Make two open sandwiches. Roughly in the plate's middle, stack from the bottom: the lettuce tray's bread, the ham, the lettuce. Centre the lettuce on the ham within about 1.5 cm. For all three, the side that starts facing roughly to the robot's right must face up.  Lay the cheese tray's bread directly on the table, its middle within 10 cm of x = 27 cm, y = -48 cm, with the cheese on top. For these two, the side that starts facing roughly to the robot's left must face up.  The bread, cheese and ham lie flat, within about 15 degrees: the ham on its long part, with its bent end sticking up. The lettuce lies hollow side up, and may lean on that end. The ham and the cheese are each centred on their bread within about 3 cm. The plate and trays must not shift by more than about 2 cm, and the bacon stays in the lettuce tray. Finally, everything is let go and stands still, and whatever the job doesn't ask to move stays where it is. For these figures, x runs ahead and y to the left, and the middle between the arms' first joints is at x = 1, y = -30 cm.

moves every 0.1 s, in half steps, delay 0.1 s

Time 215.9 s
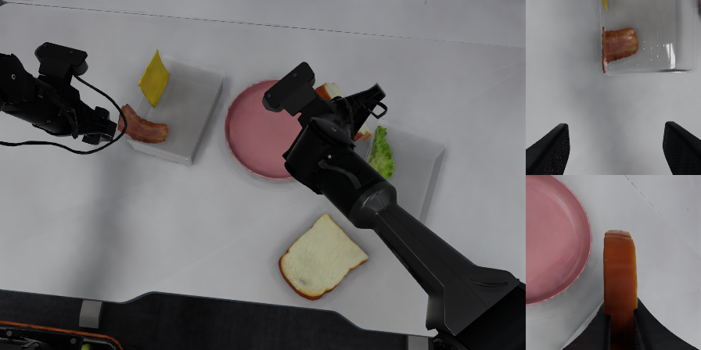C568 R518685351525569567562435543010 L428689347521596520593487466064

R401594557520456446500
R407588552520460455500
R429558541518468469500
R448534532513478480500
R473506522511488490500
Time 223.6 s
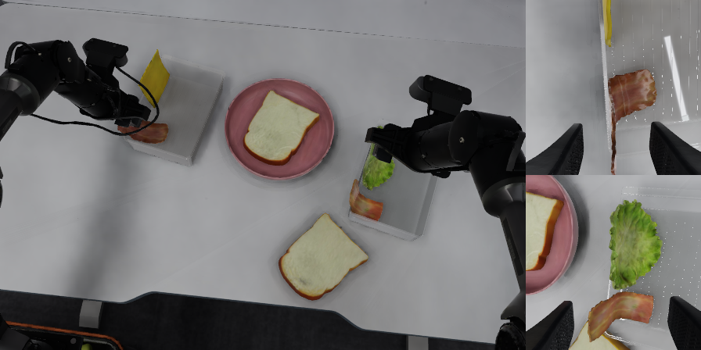C568 R549691336481593532595526481064 L435711363522597514592484464045

L498504500
L498504500
hold
hold
L498500500500498500460
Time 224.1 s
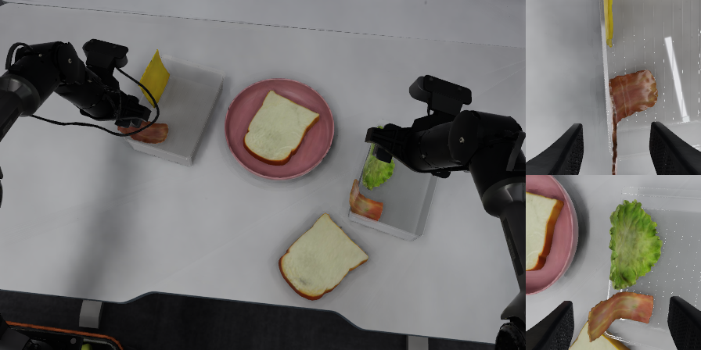C568 R549691336481593532595526481064 L435711363522597515592485465038

L500500500500498500460
L500500500500500500470
L500500500500500500490
hold
hold
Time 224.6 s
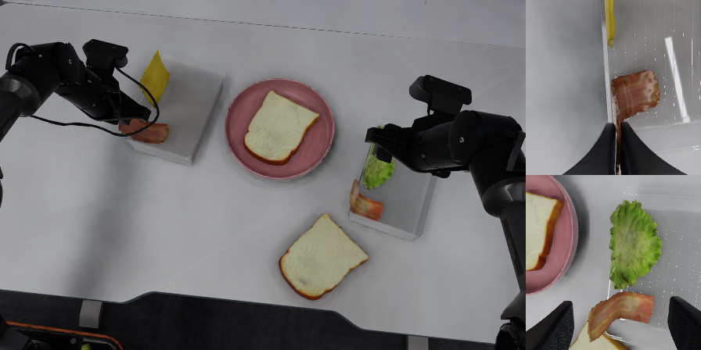C568 R549691336481593532595526481064 L435711363522596515592485465002

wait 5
L500482500
L500466498
L502422498500498498499
L504380497
L550400497509472478499
L596440492516446459499
L636488490518426445499
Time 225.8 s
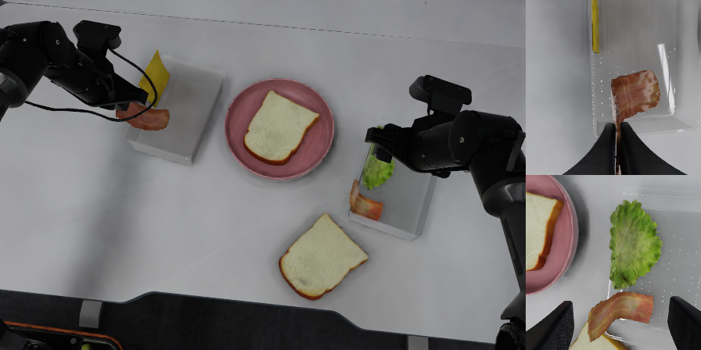C568 R549691336481593532595526481064 L441697362528594520594477475002

L650514492517418437499
L655520497517414435499
L656518501515412435499
L656514503517414435499
L654520503517414435499
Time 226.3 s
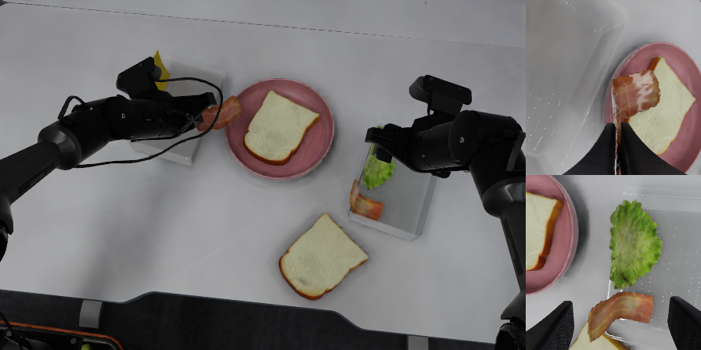C568 R549691336481593532595526481064 L475703359543574551577440523002

L642526501517420439499
L628526501520424442499
L594514504518442455499
L564500509517458465499
L532490509511476480499
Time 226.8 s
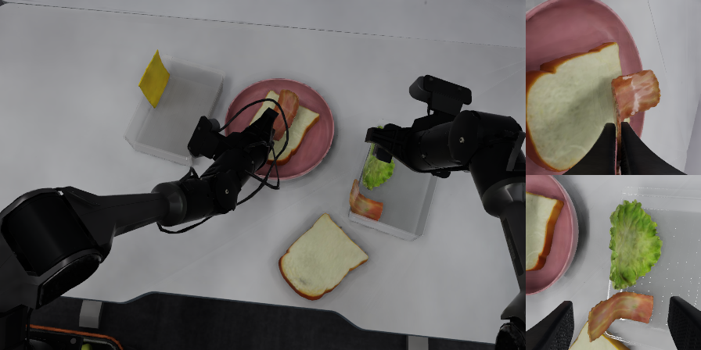C568 R549691336481593532595526481064 L500711356536554576537417542002

L512486512508488489499
L502486512505494495499
L503488508
L505488507
L505490505
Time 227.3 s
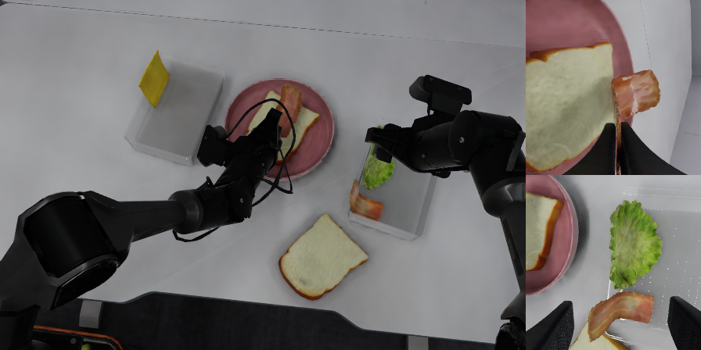C568 R549691336481593532595526481064 L501710358533551580530414542002

L505492505
L502496502
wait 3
L500508500
L502516500
L502524500500498500499
